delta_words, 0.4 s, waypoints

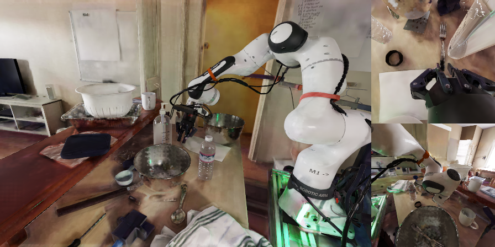R -3 456 872, -29 88 -37, -79 0 61, 32. Camera 505, 2 38 93, 100 -4 0

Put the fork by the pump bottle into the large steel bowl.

R left 18 down 36 near 13 tipnear 1 cw 2 tipleft 1 close 1
